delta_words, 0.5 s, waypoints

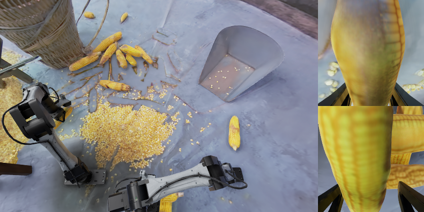R -41 794 -9, 7 99 -16, 99 -8 -11, 72. L -571 901 424, 0 99 -15, 89 -7 -45, 49. Camera 930, 1 87 50, 100 -1 0

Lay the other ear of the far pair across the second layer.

R right 15 up 60 away 55 tipaway 1 open 16 L right 36 up 88 away 13 tipaway 4 tipleft 3 close 42
